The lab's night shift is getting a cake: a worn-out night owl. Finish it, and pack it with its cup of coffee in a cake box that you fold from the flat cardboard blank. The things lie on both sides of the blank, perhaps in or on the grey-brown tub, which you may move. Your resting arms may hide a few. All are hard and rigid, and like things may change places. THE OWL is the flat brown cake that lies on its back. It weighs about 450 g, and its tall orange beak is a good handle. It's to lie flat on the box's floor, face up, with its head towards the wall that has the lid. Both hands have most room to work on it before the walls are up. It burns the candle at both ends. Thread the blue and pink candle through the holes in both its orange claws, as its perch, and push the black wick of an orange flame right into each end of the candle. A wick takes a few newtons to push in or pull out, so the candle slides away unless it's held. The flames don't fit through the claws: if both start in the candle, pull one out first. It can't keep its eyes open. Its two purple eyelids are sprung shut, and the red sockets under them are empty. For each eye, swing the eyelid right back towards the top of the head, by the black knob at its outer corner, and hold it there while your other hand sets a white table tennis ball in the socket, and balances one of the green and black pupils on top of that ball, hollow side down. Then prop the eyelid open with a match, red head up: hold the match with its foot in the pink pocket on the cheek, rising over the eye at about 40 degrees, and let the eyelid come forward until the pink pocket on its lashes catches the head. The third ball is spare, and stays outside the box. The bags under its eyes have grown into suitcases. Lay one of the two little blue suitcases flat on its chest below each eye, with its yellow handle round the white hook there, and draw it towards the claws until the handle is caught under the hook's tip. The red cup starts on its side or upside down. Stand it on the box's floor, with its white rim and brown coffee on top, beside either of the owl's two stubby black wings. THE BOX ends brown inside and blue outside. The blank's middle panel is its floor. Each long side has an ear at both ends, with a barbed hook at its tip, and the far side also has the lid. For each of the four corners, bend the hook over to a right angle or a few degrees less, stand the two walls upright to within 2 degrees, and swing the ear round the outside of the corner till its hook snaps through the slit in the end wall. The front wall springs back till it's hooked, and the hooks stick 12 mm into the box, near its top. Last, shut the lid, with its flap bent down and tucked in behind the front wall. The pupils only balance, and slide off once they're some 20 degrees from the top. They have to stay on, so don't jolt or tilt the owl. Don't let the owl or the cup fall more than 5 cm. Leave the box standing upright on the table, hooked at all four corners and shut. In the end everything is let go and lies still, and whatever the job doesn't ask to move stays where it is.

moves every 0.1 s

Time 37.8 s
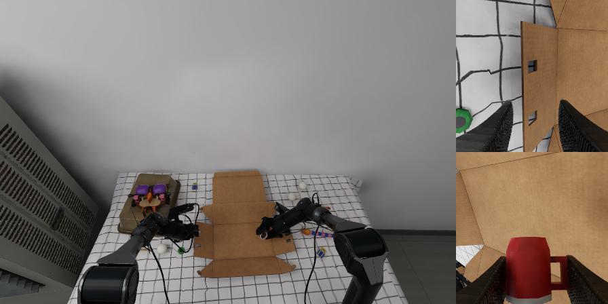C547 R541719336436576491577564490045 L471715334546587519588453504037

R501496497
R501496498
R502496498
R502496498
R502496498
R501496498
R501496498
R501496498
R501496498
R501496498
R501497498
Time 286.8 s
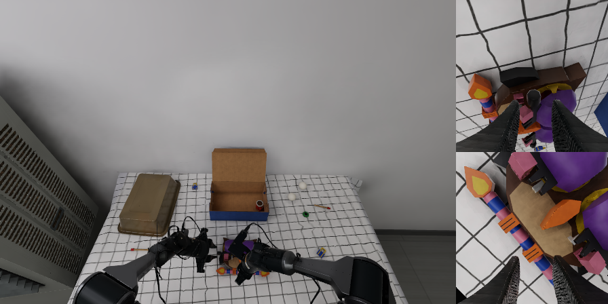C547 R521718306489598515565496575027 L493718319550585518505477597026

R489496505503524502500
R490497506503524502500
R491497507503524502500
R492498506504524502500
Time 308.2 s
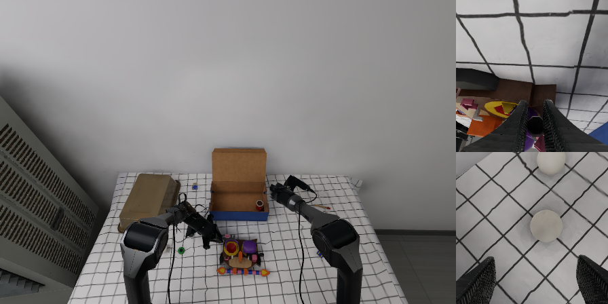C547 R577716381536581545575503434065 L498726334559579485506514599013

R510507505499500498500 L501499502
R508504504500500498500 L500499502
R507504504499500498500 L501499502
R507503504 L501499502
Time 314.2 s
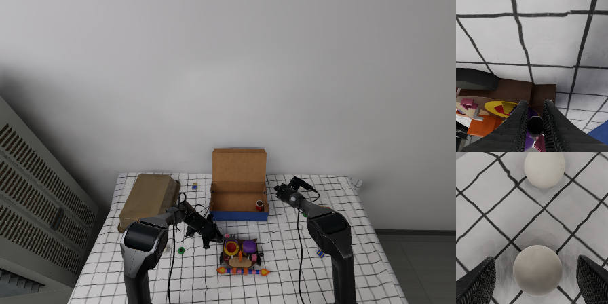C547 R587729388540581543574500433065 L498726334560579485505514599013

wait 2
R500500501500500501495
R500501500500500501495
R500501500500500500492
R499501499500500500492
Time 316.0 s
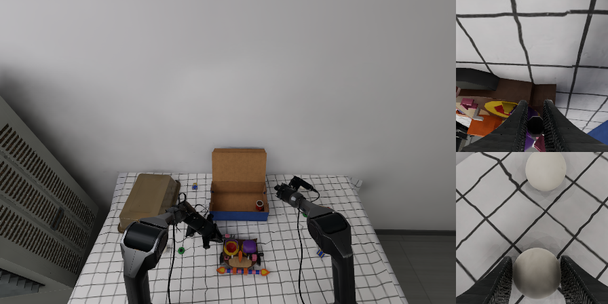C547 R587729389539581544574501432038 L498726334560579485505514599013

R500501498
R500501498
R500501498
R500501498
R500501498
hold
R500501498
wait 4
R496486498500499500500
R493472497501498501500
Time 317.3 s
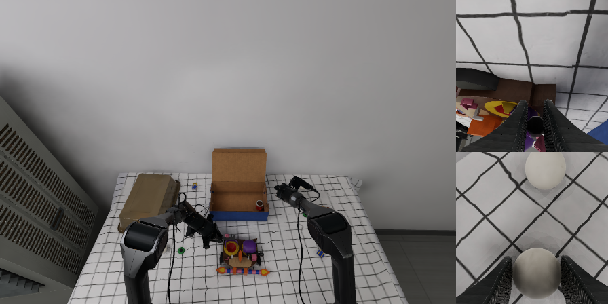C547 R587728388539581543574501432038 L498726334560579485505514599013

R479460495503495501500
R466452494506492502500
R458459491506490502500
R458467489505489502500
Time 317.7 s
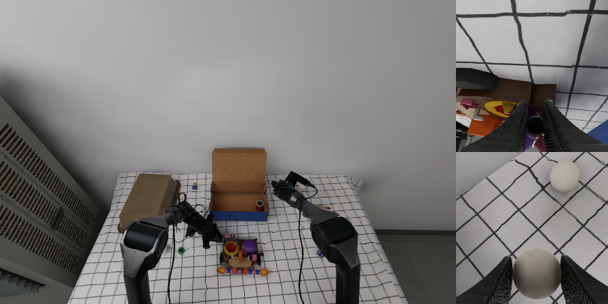C547 R576715387533580550579506439038 L498726334560579485505514599013

R462473488504490502500
R464477486503490502500
R463479484503489502500
R463480482503489501500
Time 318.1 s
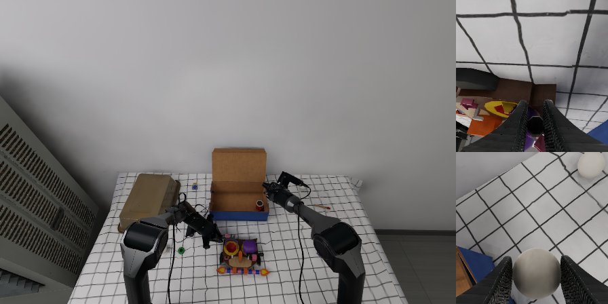C547 R564709382526579555585509448038 L498726334560579485505514599013

R461483480502489501500
R461485479502488501500
R462486478502488501500
R464489476501488501500
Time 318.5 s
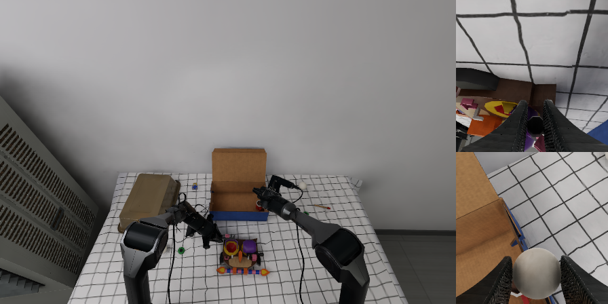C547 R552705375518579558590510458038 L498726334560579485505514599013

R463491475500488501500
R464493474500488501500
R465496472500488500500
R466498471500488500500
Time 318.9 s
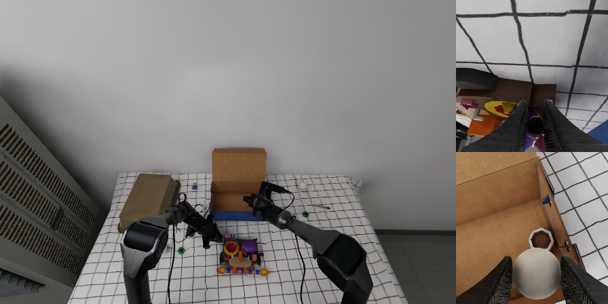C547 R540705366510581558595509470038 L498726334560579485505514599013

R467499471499488500500
R468500469499487499500
R469501468499487499500
R471502467499487499500
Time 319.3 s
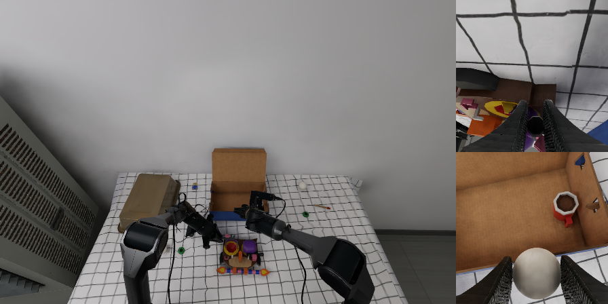C547 R530706355504582557598507483038 L498726334560579485505514599013

R472502466499487499500
R473503465498487499500
R474503465498487499500
R476504463498487498500
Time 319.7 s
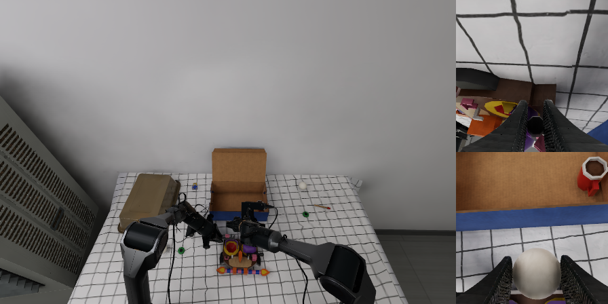C547 R522709344499584554600504496038 L498726334560579485505514599013

R477504462499487498500
R478504462499487498500
R485501475500491500500
R488501478500492500500
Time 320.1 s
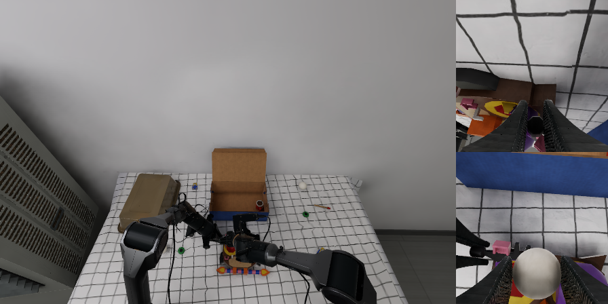C547 R515711332495586551600501508038 L498726334560579485505514599013

R489501479500492500500
R490502479500492500500
R489501480500492500500
R491500483500493500500
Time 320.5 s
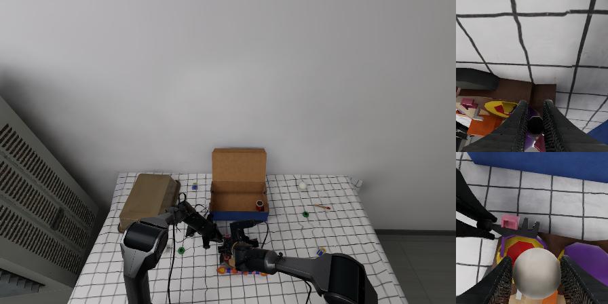C547 R514713326494586550599499515038 L498726334560579485505514599013

R492498490500495501500
R494501496500497501500
R495503500
R495505501
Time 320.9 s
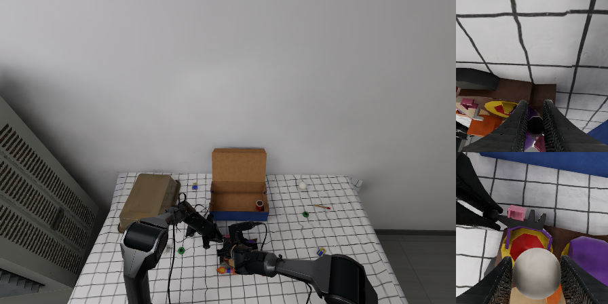C547 R513713324493587549598499517038 L498726334560579485505514599013

R495508501
R495510502
R496509503
R496506503
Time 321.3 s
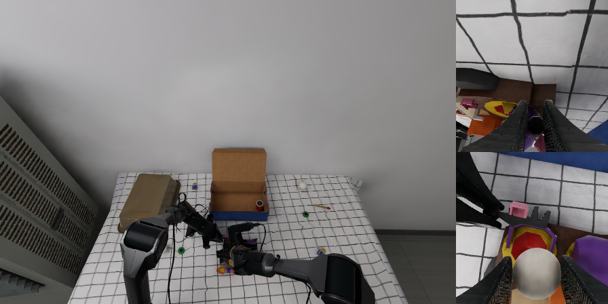C547 R512716324492587549598499518038 L498726334560579485505514599013

R496503502
R497502502
R497501502
R497501502
R497501502
R497501502
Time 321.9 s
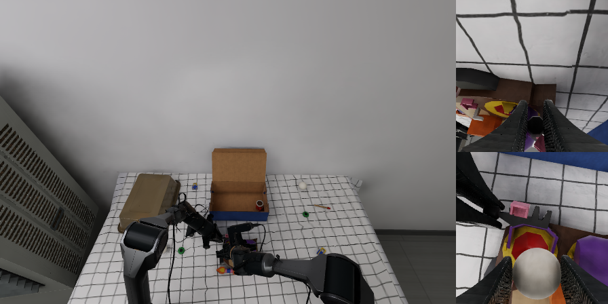C547 R512716324492587549598499518038 L498726334560579485505514599013

R497501502
R498501501
hold
hold
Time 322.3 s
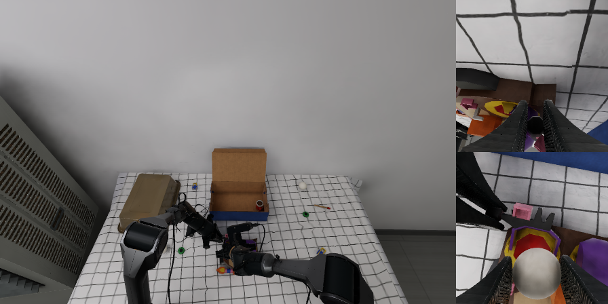C547 R511717325491587549598499519038 L498726334560579485505514599013

hold
R498504502
R498509505
R498507504
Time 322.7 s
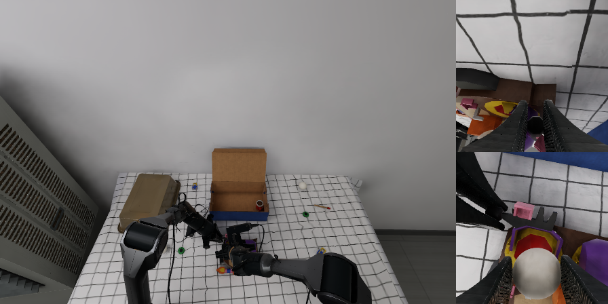C547 R511718325491587549598499520038 L498726334560579485505514599013

R498507506
R498506507500500501500
R498506507
R498506507
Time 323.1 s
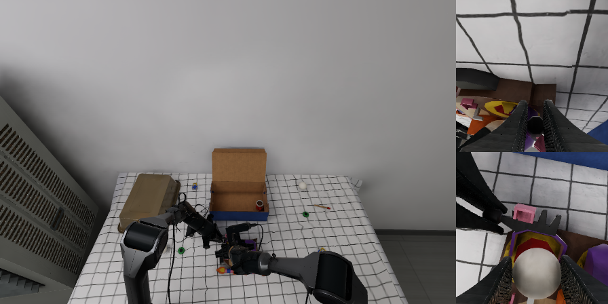C547 R510721326491587549598499520038 L498726334560579485505514599013

R498506507
R498506507
R498504506
R498501505
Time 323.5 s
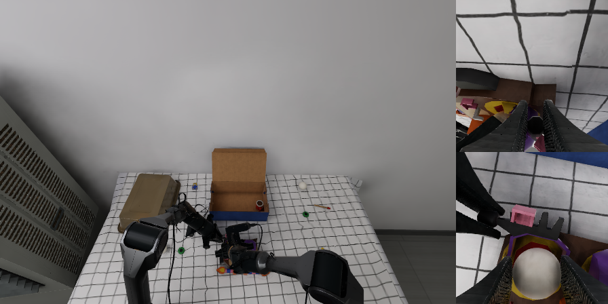C547 R510724327491587549598499520038 L498726334560579485505514599013

R498499504
R498498503
R498497503
R498497503500500502514
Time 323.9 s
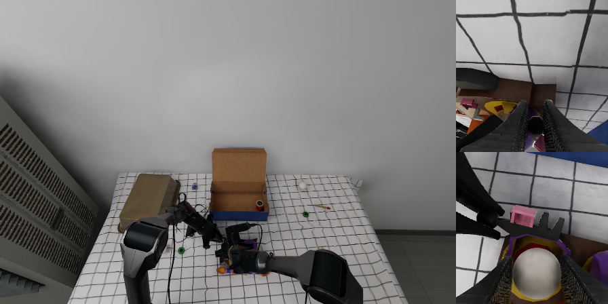C547 R510724327491587549598499520041 L498726334560579485505514599013

R498497503500500501511
R499497503500500501505
R499497503
R499497503
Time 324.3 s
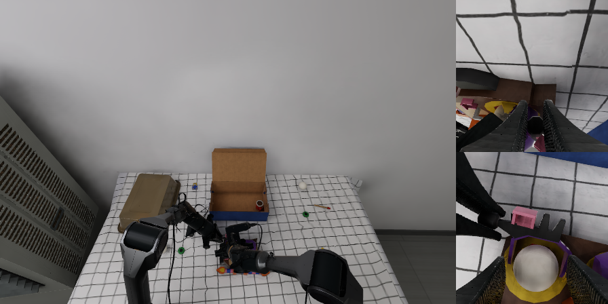C547 R510724328490587549598500520049 L498726334560579485505514599013

R499497502
R499497502
R499497502
R499497502
R499497502
R499497502
R499497502
R499498501
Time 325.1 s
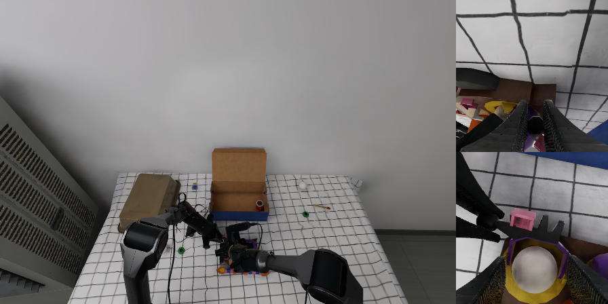C547 R510724328490587548598500520049 L498726334560579485505514599013

R498498501
R499498501
R499498500
R499498500
R499498500
R499498500
R499498500
R499498500
R499498500
R499498500
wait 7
R502488495
R504476490
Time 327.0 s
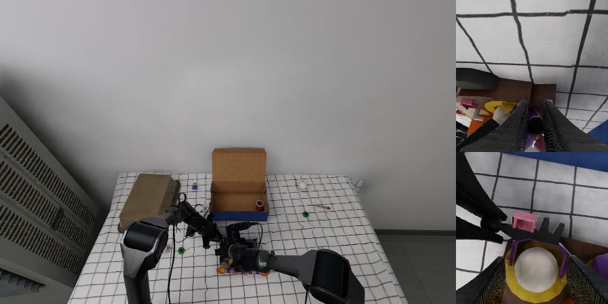C547 R510721328489587549598502520049 L498726334560579485505514599013

R517474497498500499495
R530478504497500498495
R534486508496500497500
R540495515495502496500
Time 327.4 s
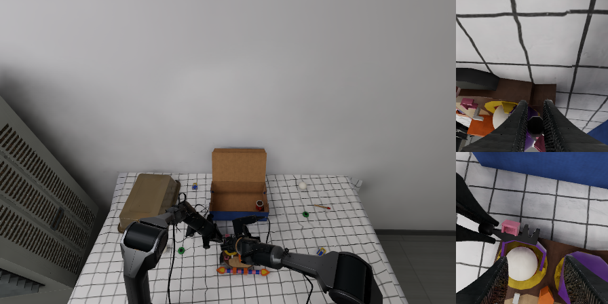C547 R516712329487587547598504520045 L498726334560579485505514599013

R541500518495504496500
R542501520495505496500
R542503521495506496500
R542504522496506497500
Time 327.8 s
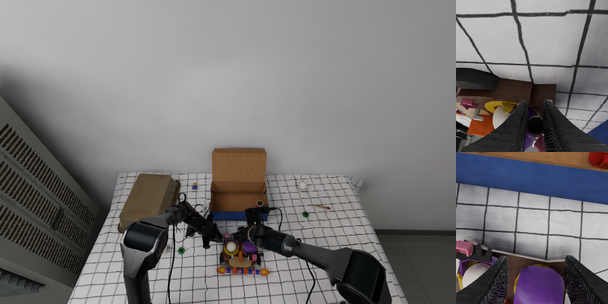C547 R528711337491590544599503514045 L498726334560579485505514599013

R541506521496506497500
R541507521496507497500
R539508521496508498500
R538508521496508498500
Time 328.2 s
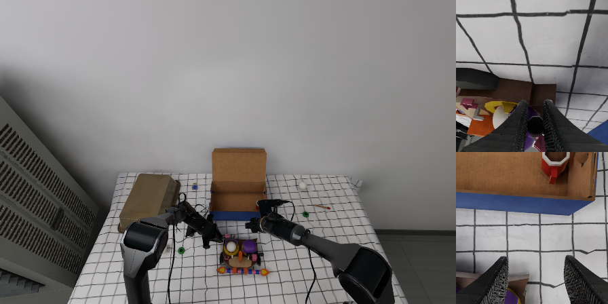C547 R541711345497591541600501505045 L498726334560579485505514599013

R539509521496508499500
R539510521496508499500
R538510521496508499500
R537511520497508499500
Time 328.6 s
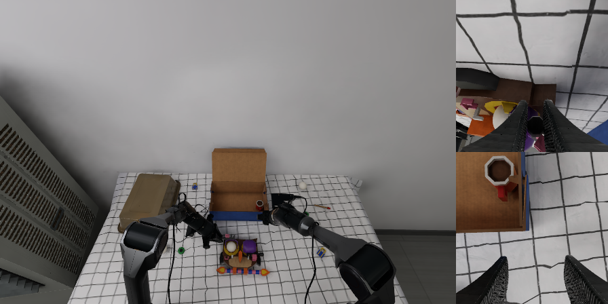C547 R555713351502593538600501495045 L498726334560579485505514599013

R538511519497508500500
R538511519497509500500
R539511518497509500500
R540512516497509500500
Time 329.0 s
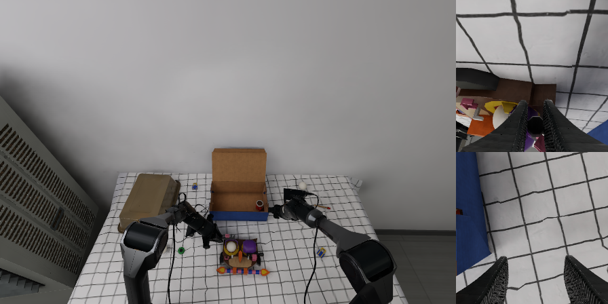C547 R568715357505593535599500484045 L498726334560579485505514599013

R540512514497509500500
R541512513497509500500
R542511512497509500500
R539511510498508501500
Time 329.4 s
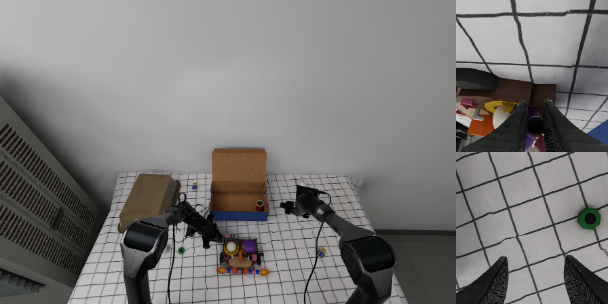C547 R582717361509594532596500473045 L498726334560579485505514599013

R527509507498506501500
R522509505498505501500
R520508504499504500500
R520508502498504500500
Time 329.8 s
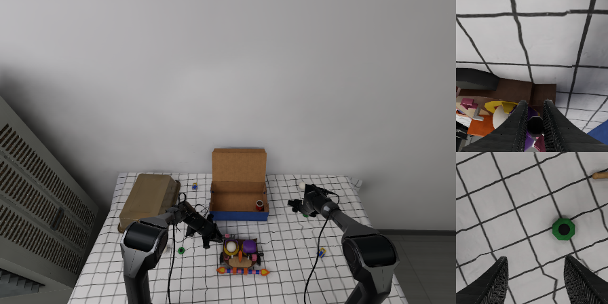C547 R590718363510595531595501468045 L498726334560579485505514599013

R518508502498504500500
R515508502499503500500
R512508501
R510507501499502500500
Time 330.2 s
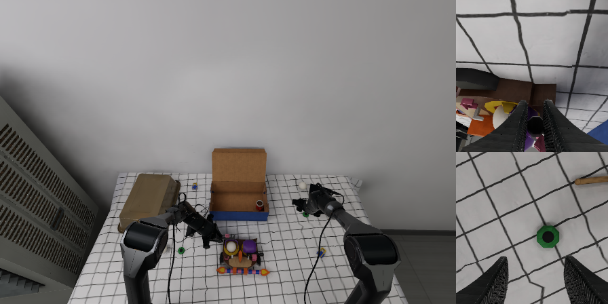C547 R594718363511595531594501465045 L498726334560579485505514599013

R510508500
R510508500498502501500
R509507501
R506507501
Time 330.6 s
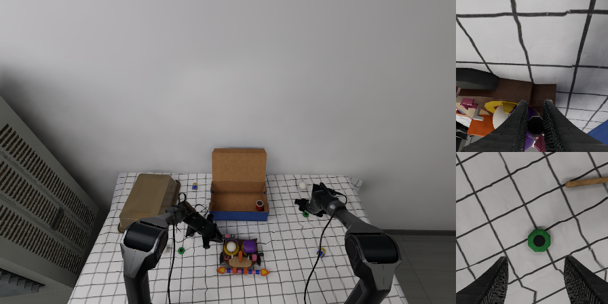C547 R597719363511595530593501463045 L498726334560579485505514599013

R503506500
R502506499
R501506499
R501506499
R501506499
R501506499
R501506499
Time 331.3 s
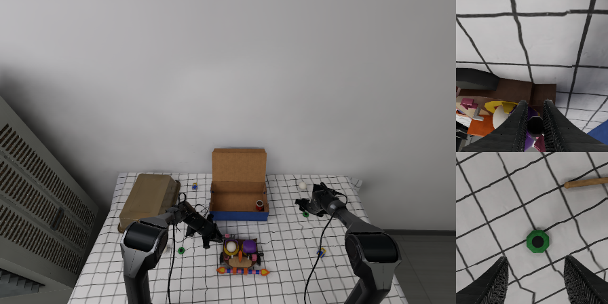C547 R597719363511595530593501463045 L498726334560579485505514599013

R501505500
R501503500
hold
hold
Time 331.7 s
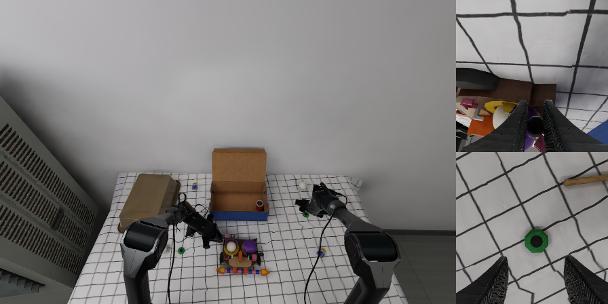C547 R598720363511595529593501463045 L498726334560579485505514599013

hold
R501503502
R502506503
R502506503
R501507504
R501507504
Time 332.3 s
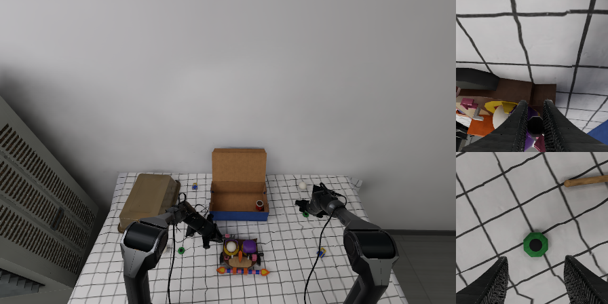C547 R598723364511595528593501463045 L498726334560579485505514599013

R501506504
R502506504
R502506505
R502506504
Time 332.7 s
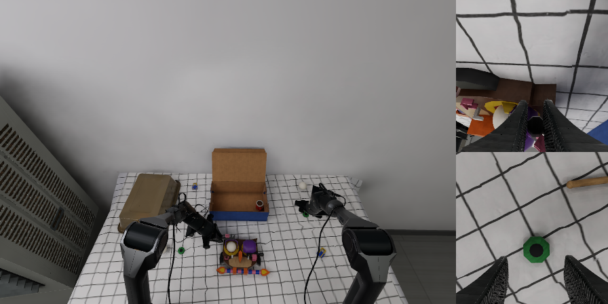C547 R599725365510595528593501463045 L498726334560579485505514599013

R502506504
R503506505
R503506504
R503506504
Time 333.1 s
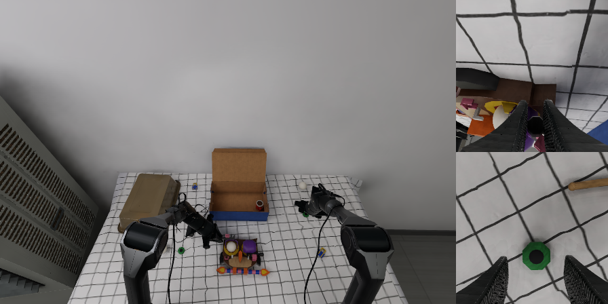C547 R599727366510595528593501462045 L498726334560579485505514599013

R502506505
R502505504
R502506504
R503507504
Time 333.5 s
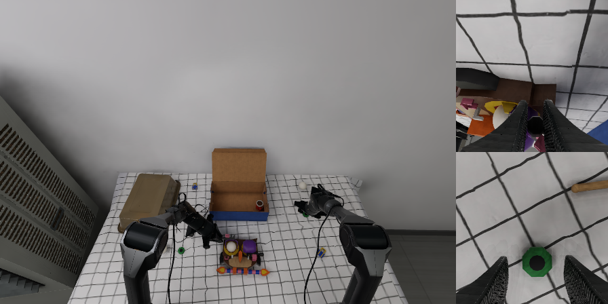C547 R599730367510595528593501463045 L498726334560579485505514599013

R503506503
R502506502
R502506501
R502505500
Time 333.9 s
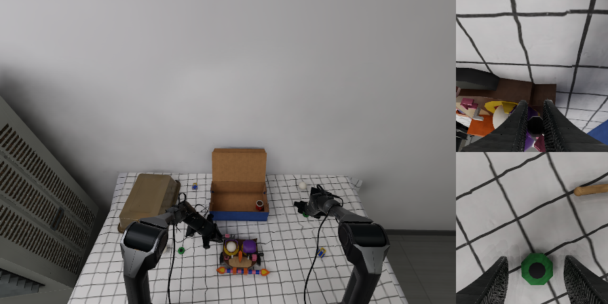C547 R600731367510595529593501463045 L498726334560579485505514599013

R501507499
R501508499
R501510498
R501511497
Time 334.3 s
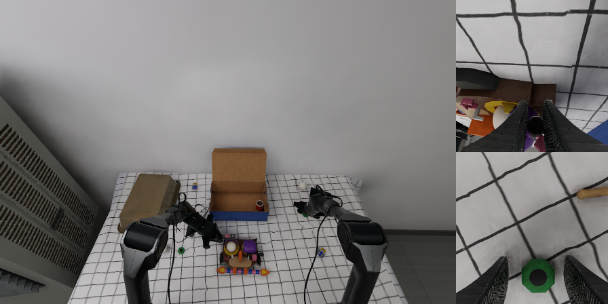C547 R600733368510595530593501463045 L498726334560579485505514599013

R501509496
R501506496
R501506495
R500500500500500500500
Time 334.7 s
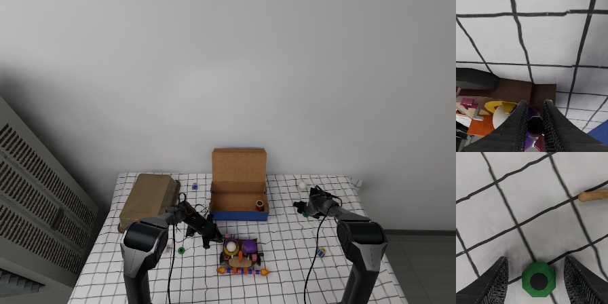C547 R600734369510595531593502463045 L498726334560579485505514599013

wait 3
R500501500500500500495
R500501500500500500495
R500501499500500500492
R500500499500500500492
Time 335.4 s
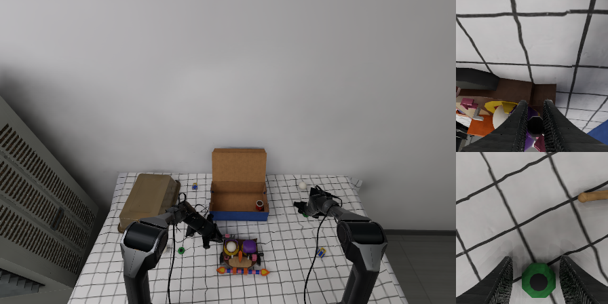C547 R600734369510595531593502463036 L498726334560579485505514599013

R500501499500500500492
R500501499500500500492
R500501499500500500492
R500501499499500500492
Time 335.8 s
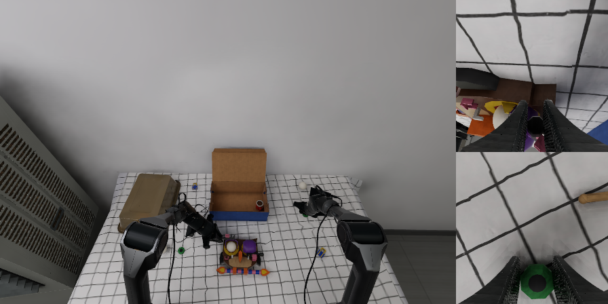C547 R600733369510594531593502463025 L498726334560579485505514599013

R500501498499500500492
R499501498499500500492
R499501497499500500492
R499502497499500500495
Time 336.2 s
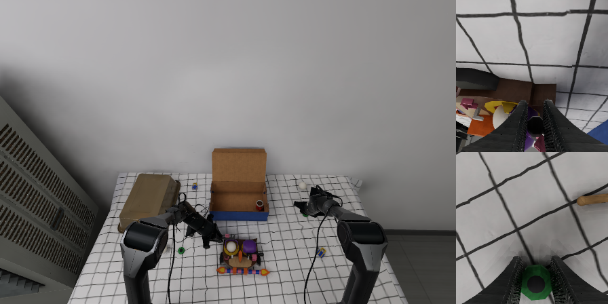C547 R600733369510594532593502463023 L498726334560579485505514599013

R499502497499500500495
R499502497499500500506
R498502497
R499502497
